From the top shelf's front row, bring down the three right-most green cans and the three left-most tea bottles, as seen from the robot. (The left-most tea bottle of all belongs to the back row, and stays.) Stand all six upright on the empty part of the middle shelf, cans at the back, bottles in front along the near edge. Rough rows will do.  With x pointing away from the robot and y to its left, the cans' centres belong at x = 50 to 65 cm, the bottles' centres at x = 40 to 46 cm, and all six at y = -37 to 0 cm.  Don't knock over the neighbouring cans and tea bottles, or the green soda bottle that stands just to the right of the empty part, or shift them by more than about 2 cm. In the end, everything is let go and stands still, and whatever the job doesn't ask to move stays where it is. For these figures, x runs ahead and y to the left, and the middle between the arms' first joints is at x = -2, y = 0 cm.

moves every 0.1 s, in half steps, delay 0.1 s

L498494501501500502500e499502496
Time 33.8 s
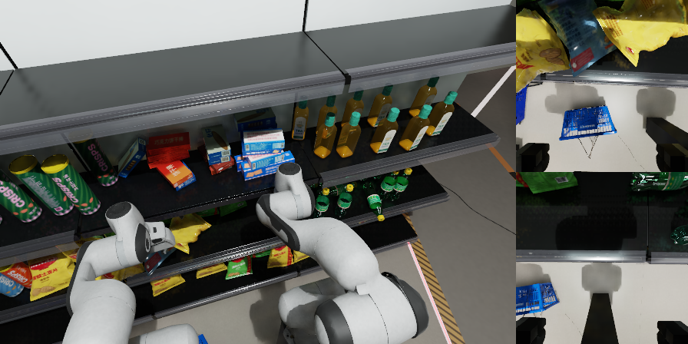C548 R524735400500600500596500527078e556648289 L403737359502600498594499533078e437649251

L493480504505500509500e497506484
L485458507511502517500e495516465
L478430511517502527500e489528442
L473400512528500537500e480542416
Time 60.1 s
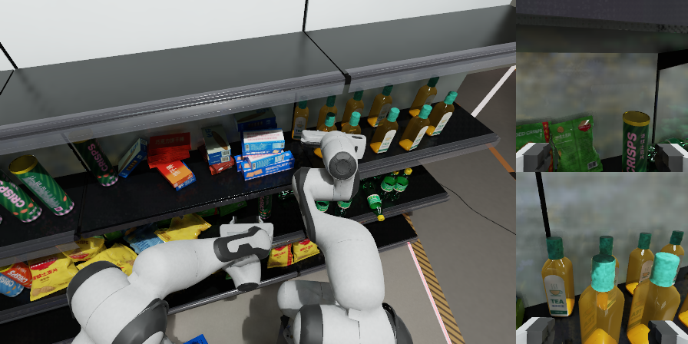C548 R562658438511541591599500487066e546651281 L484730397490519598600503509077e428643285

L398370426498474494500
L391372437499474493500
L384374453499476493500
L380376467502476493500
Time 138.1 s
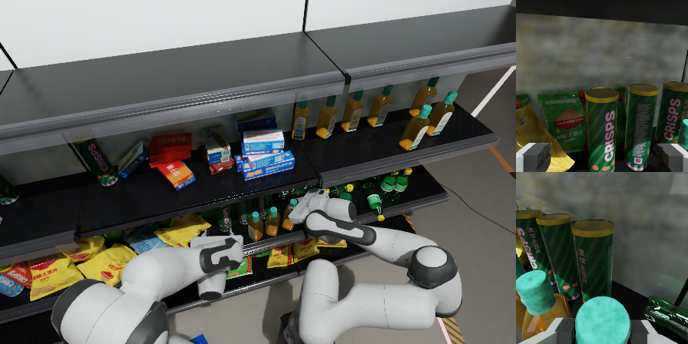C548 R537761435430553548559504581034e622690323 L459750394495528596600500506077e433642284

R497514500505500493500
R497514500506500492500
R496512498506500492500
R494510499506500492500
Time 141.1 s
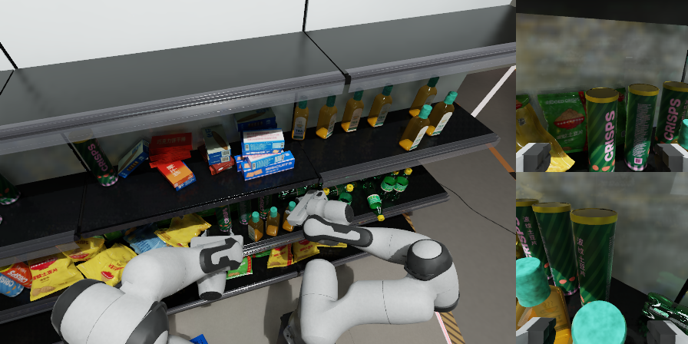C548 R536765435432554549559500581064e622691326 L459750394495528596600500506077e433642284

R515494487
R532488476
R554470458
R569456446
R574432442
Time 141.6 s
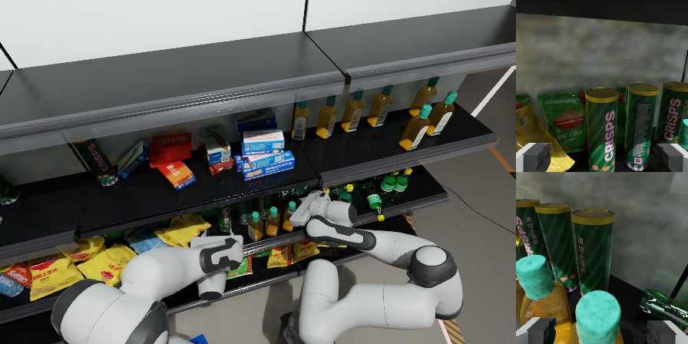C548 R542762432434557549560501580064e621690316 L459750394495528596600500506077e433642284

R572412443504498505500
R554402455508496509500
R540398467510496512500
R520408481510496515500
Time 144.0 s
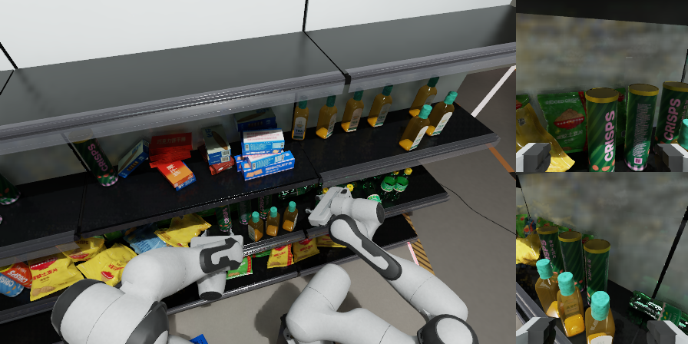C548 R555742422432554549559501581064e617700285 L459750394495528596600500505077e433642284

R500506500
R500506500
R500506500
R500504500
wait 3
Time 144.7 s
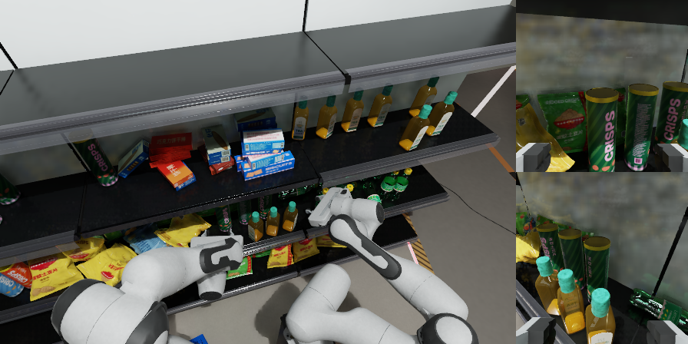C548 R555743422432555549559501581064e617699285 L459750394495528596600500505077e433642284

R498496501
R498496501
R497496500
R497496500
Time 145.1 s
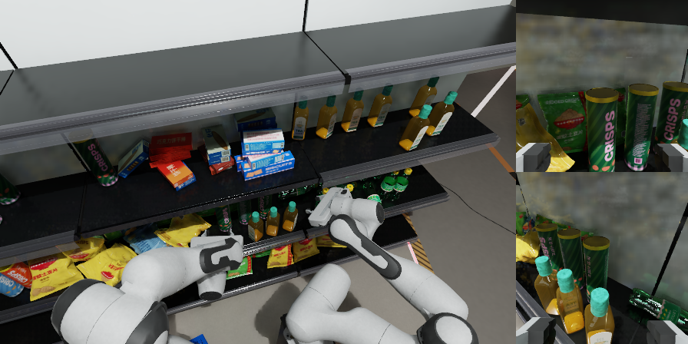C548 R555743422432555549559500581064e617699285 L459750394495528596600500505077e433642284

done
